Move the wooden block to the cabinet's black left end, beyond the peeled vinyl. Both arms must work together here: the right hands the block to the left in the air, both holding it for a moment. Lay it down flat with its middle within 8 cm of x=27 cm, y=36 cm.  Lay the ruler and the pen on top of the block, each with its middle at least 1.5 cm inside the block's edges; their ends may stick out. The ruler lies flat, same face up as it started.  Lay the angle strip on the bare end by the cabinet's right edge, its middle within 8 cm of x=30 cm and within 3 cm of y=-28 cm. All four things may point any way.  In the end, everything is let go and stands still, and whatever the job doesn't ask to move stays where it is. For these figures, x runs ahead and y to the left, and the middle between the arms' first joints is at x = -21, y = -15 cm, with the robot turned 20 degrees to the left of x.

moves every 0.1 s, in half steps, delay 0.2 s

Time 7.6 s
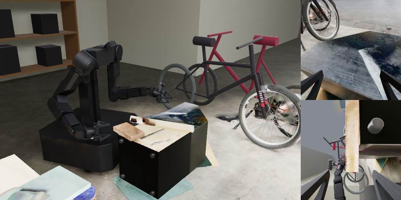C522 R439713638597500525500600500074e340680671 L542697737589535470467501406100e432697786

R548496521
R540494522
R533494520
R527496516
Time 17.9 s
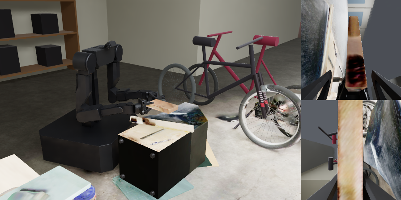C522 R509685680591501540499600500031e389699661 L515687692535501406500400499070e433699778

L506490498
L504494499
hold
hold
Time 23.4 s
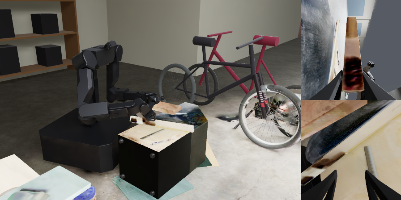C522 R507696644541575552556524421048e411666603 L519691699547501412501400500031e430698781

R501520457475492503500
R501518457479494501500
R500518460480494503500
R498518458480496503500
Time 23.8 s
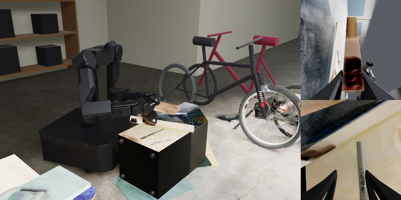C522 R509699641538582542564510424048e416663601 L518691699547501412501400500031e430698783

R499514462484498502500
R498512467486498503500
R498514465486498503500
R499510468490502502500
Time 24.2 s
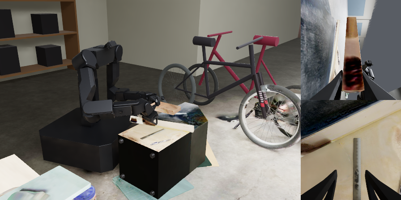C522 R509701638535586537568503427048e418661601 L518691699547501412501400500031e430698783

R496508472492504503500
R495508474494504502500
R496508476494504502500
R495508474494504502500
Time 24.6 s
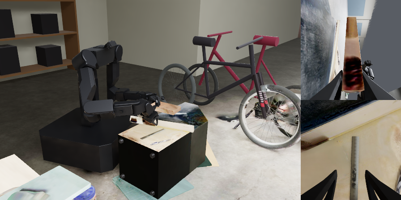C522 R510701637535587535569501428048e419660600 L518691699547501412501400500031e430698783

R496506476494504502500
R494506479
R498504488
R498502494
hold
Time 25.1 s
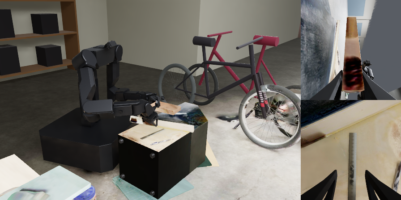C522 R509702635535588533568500427048e418660600 L518691699547501412501400500031e430698783

hold
R499508498
R499516498
R497536497
R494548500
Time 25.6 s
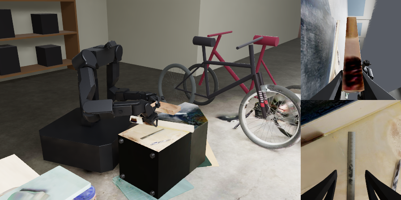C522 R509703634535588532568499427048e418660600 L518691699547501412501400500031e430698783

R491542505
R489542510
R494538513
R493540515503500503500
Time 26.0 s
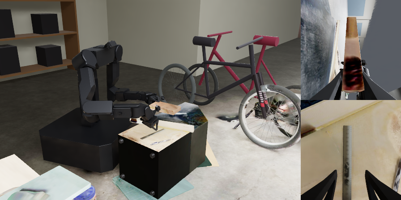C522 R509708631536588530567498426048e417660600 L518691699547501412501400500031e430698783

R493534522
R494528525
R497526522
R497526520
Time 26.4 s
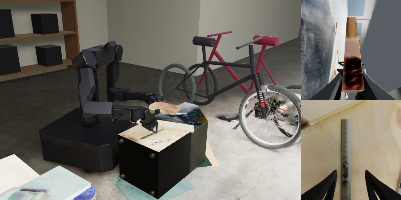C522 R509712630536588530567498426048e417661600 L518691699547501412501400500031e430698783

R495528521
R496526523
R494524524
R494520524
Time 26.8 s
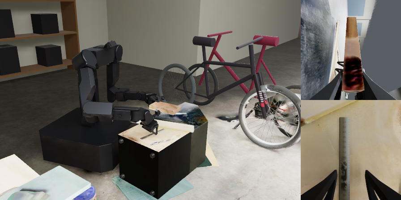C522 R509715630536588529567497425048e417661601 L518691699547501412501400500031e430698783

R495516521
R496514523
R497512522
R497512522
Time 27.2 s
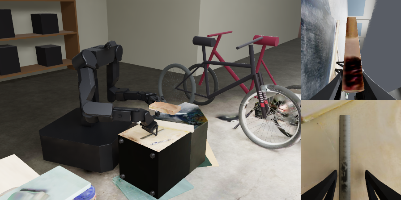C522 R509716630536588529567498425048e417662601 L518691699547501412501400500031e430698783

R497512522
R496510518
R496506508
R498504505
R498504505
